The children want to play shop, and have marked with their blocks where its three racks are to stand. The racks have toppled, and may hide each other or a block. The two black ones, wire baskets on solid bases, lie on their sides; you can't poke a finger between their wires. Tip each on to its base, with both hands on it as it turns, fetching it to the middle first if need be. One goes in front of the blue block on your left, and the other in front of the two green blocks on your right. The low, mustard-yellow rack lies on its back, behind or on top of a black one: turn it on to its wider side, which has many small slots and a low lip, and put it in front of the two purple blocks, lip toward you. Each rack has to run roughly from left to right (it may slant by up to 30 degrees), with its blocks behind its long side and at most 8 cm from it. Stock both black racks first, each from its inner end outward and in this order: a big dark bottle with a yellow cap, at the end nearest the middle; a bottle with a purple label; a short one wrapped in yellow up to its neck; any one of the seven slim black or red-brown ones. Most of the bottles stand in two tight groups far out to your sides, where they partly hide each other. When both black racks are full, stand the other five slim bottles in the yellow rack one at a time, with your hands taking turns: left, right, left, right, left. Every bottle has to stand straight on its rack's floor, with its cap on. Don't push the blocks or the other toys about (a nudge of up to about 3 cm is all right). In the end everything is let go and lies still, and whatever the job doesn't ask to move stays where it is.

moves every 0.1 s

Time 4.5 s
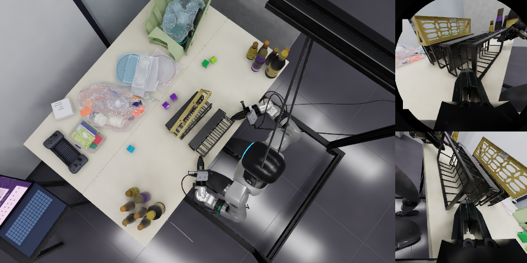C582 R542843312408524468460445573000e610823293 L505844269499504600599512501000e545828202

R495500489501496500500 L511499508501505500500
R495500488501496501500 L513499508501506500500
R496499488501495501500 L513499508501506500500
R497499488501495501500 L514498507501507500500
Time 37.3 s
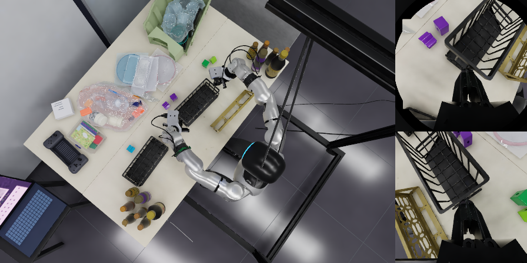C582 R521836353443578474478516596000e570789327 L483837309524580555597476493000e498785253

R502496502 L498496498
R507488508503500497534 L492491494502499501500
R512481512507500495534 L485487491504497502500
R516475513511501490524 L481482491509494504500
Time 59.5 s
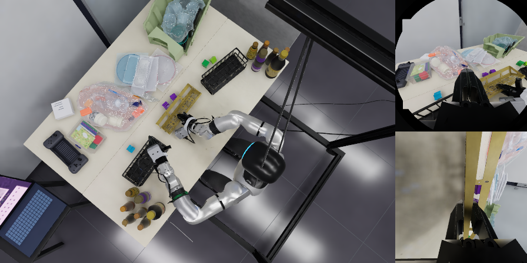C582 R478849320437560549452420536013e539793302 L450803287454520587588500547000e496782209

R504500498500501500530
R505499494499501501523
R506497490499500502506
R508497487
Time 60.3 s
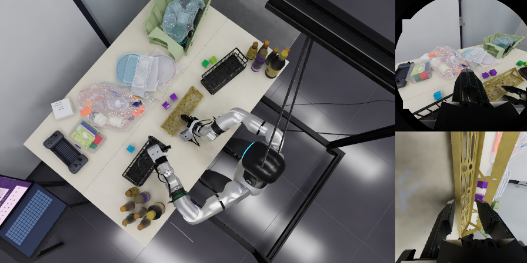C582 R484849317439561551451421536039e540792304 L450803287454520587588500547000e496782209

R503497489
R503496490
R501496492
R501497492
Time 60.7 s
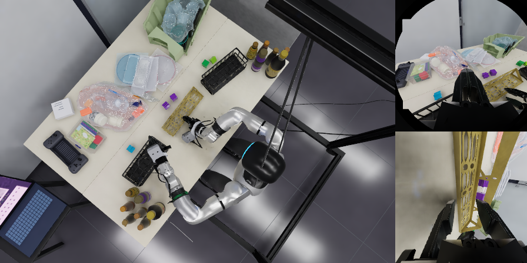C582 R486849315439561551451421536039e541792305 L450803287454520587588500547000e496782209

R501497492
R500497492
R499497494
R497497495
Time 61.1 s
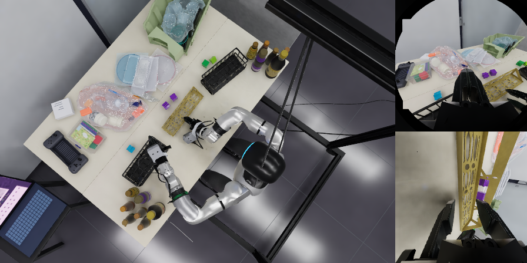C582 R488849314439561551451421536039e541792306 L450803287454520587588500547000e496782209

R497497495
R496497495
R496498495
R497498496
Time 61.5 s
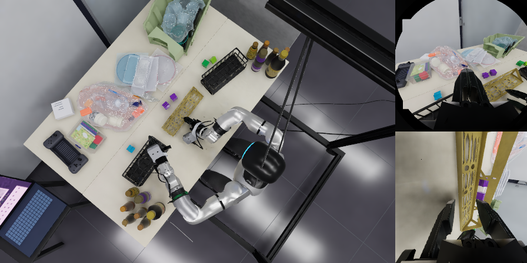C582 R487849314438561550451420536039e541792306 L450803287454520587588500547000e496782209

R497498497
R499499498
hold
hold
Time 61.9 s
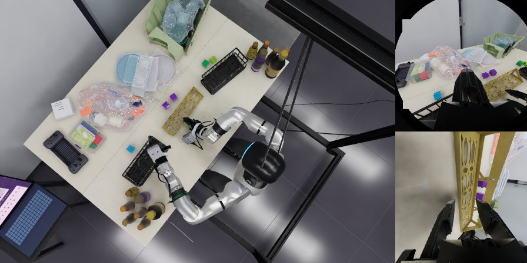C582 R487848313438560550452420537039e541792306 L450803287454520587588500547000e496781209

hold
hold
R500496499 L501499501499499498540
R501493499 L502497502498497496540
R503484499500500501500 L505492505495493492540
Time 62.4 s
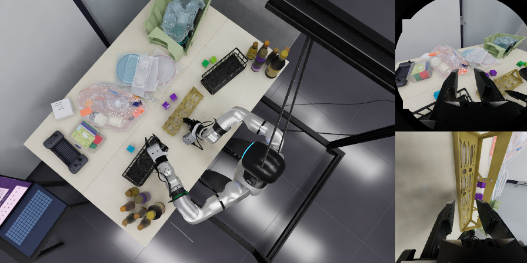C582 R487847312437560549453420537039e541791306 L450802287452522585587498549036e495780210

R504477501500501502500 L508489507493491488537
R507474503500504507524 L510488509491489485523
R509476506500506511524 L511490509490488483510
R511478510500509515513 L511490509489487482500
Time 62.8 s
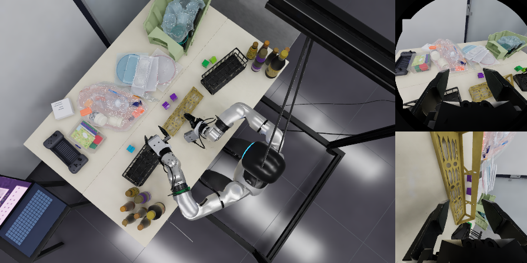C582 R489838315435553554463416539061e544789310 L455797291447538576579491560065e494777215

R512479512499510517500 L508489506489486483500
R512478513499510518500 L505482496493488489500
R511477513499510519500 L498472482497488496500
R510479511499509518500 L492474469501491505500
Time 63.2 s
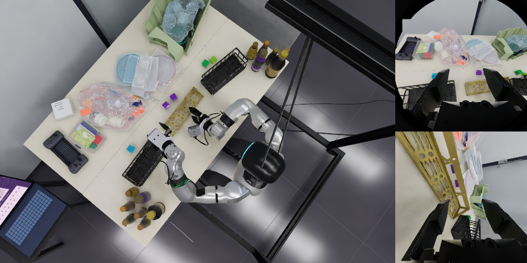C582 R494831321433539563487410542062e550792316 L457791291443551565569486571065e491785227

R509481510499509517500e514512509 L490478463503495511500
R507485508499507514500e511511506 L490482466503497513500
R507484509500507514500 L495482472503500514500
R506480511501507515500 L495483471504500515500e504511477
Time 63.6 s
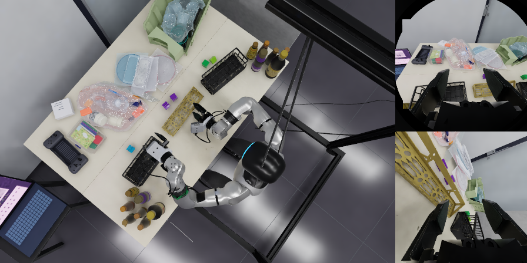C582 R497826325434528570506410542062e554796318 L453785279434539564567491574065e492789220

R507483509500507514500 L494484470503499515500e505512478
R507483509499507514500 L494481470504499515500
R508483510499507515500 L493479466505499516500
R508481511500507514500 L493482468504499515500
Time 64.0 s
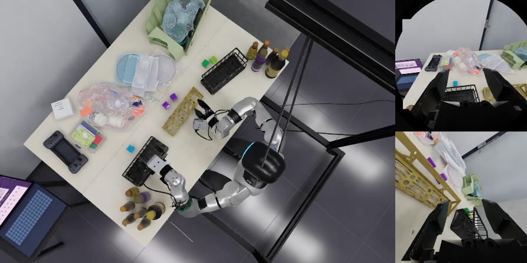C582 R500824327437522574522413544062e559802319 L450780267428525565567498574065e495792211

R509473516500506514500 L493479469505498516500
R510465519499504514500 L492477467505498517500
R511475512495501511500 L492480468505498516500
R513478510490498510500 L493477467505498516500
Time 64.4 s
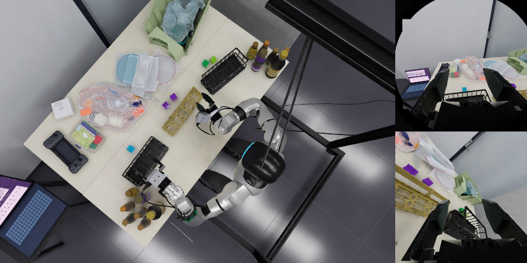C582 R504815334438514577537418545062e565806320 L447775256424509565565504576065e500796202

R515478511487495509500e526494512 L493476465505498517500
R514478510488495509500e526494510 L494480467504497515500
R514476509488494509500 L498487465504498512500
R515473512487495510500 L503496463503499509500
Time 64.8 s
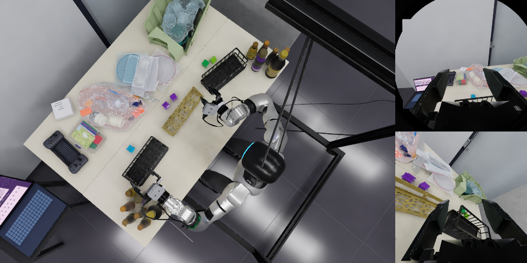C582 R509807339434519573542430557062e574802324 L445770244423494563563508578065e505800197

R513477510488495509500 L504500467501499506500
R511479507488495508500 L508504470500500503500
R512479508488495508500 L511511471499501500500
R515477511488495509500 L513519467499501497500
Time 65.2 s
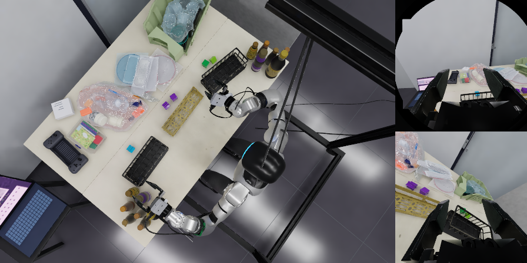C582 R515800343429523567545443568062e584796326 L447773232422491563562507578065e511805193

R509484506492496507500 L510511480
R508482506492496507500 L510511480499501499500
R510480508491496507500 L511517477498502497500
R515477513489497508500 L512523469498501495500
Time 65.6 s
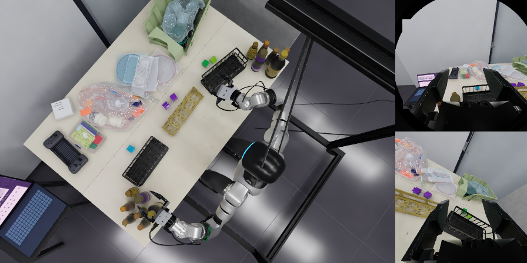C582 R519794346425525561546454576062e592792326 L451778222423492563563504577065e517808190

R509482508492498506500 L509513480498501498500
R509482509492498507500 L509513480498501498500
R512481511490497507500 L510518476498502496500
R516477515489498508500 L512524469498501494500
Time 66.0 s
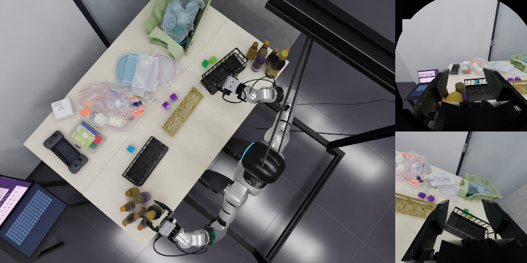C582 R522789350421526556547467582062e598790324 L455782213423494564564501577065e523810187

R510480509493498507500 L508515480498501497500
R513478511492498508500 L507516481498502497500
R518476515489498509500 L508522477498502495500
R518480515490499507500 L506522479498501495500
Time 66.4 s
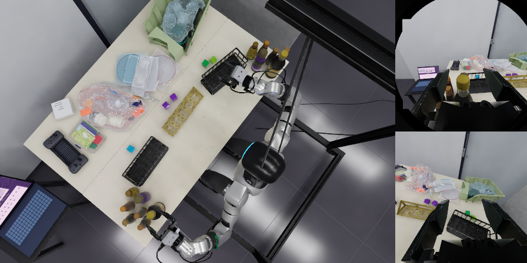C582 R527782355418524552548481586062e602789323 L458788204423496564564498577065e528811186

R525485512493500507500 L503515489498501497500
R532492511495500506500 L500512497497501498500
R531493511497502505500 L499511500497501497500
R533493510500503505500 L499510502497501497500
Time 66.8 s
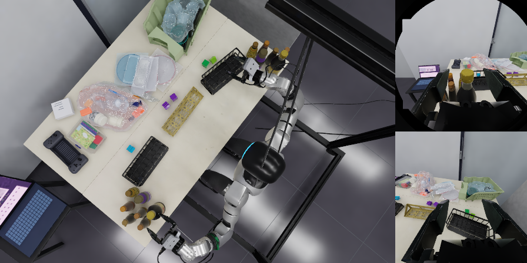C582 R536779358416522550549491587062e606792320 L458790201423496564564497577065e529811186

R536500507501503504500 L500508503497502497500
R542505508502505503500 L501506504497502498500
R529499504504503502500 L500506503497501498500
R529499504504503502500 L501505504497501498500
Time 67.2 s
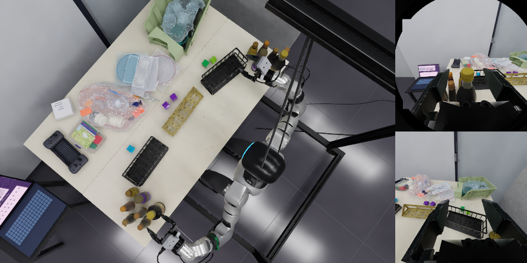C582 R548781361417518553553494584062e610798316 L458791201424497564564497576065e529811186

R532503505503503502500 L501504503497501498500
R540507507502504502500 L501502502
R526501504503503501500
R527501504504503501500
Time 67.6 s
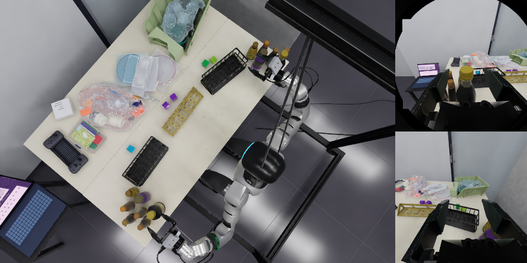C582 R559783363419514557557495582062e615803311 L458792202424499565565498576065e530811185

R531503504503503502500
R540507506502504502500
R526502504502502501500
R526503504502502501500
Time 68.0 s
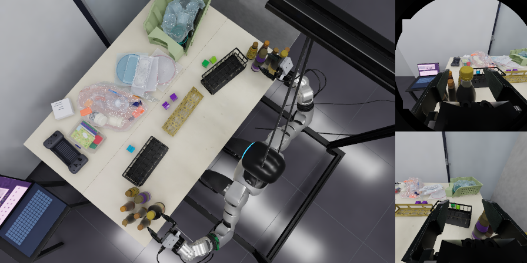C582 R571785365421509560560497580062e618805305 L458792202424500565565498576065e530810185

R531505505502502501500
R540508506502504502500
R527504504502502501500
R526504503502502501500
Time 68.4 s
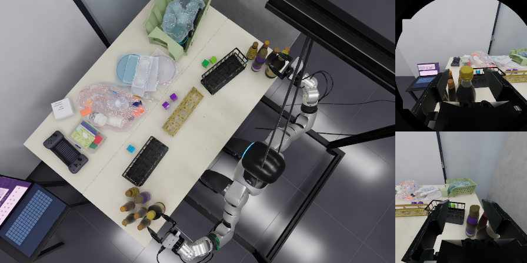C582 R582787367423505564564498577062e620807301 L458792202424500565565498576065e530810185

R530506504501502500500
R535507505501503500500
R527505504501502500500
R522505504501502500500
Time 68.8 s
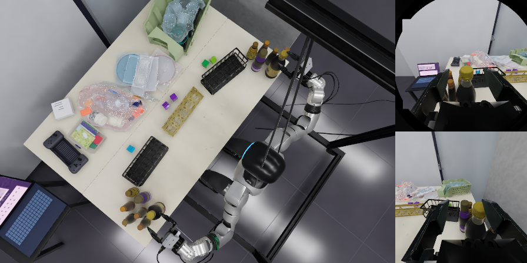C582 R592789369426501567567500574062e621807299 L458792202424500565565498576065e530810185

R518505503
R517505503501501499500
R514504502
R510502502501501499500
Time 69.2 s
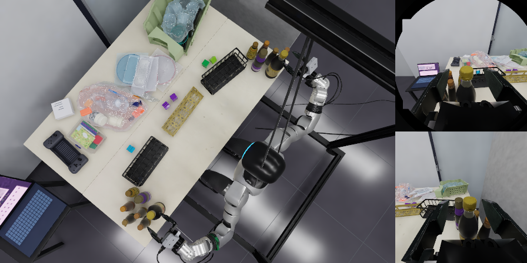C582 R599791371427499569569501573062e621807299 L458792202424500565565498576065e530810185

R508502501
R506501501
R505502502
R503502504500500498500
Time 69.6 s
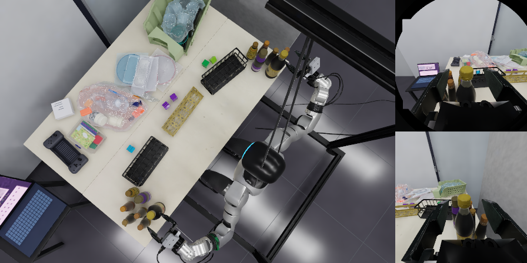C582 R602792372428498570570502572062e621807299 L458792202424500565565498576065e530810185

R501502503
R499502501
R497500499500498497500
R496499499500498497500
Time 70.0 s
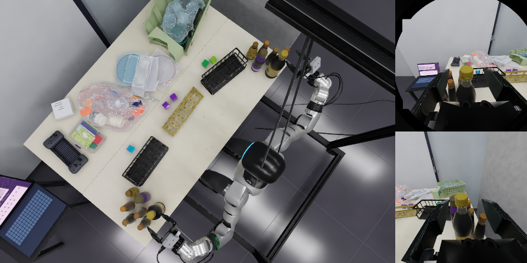C582 R602792373429498570570502571062e621806300 L458792202424500565565498576065e530810185

R496499499500498497500
R498500499500499497500
R498499499
R499499499
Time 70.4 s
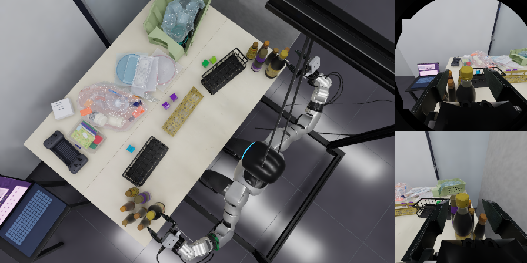C582 R602792373428500570570500572062e621806300 L458792202424500565565498576065e530810185

hold
hold
hold
R495502503 L495503505
R490504507 L491506509
